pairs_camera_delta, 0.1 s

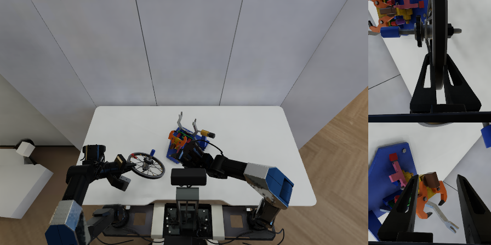R -34 158 841, -64 4 77, -63 -59 -50, 44. L -219 189 815, 62 7 78, -43 86 27, 12. Camera 951, -1 -57 -82

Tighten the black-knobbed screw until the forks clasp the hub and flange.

R: position x=+23 y=-7 z=-8 rotation rx=-3.5 ry=-1.4 rz=+5.1 grip=+1 | L: position x=+7 y=-24 z=-31 rotation rx=-0.8 ry=-0.8 rz=-3.2 grip=-12
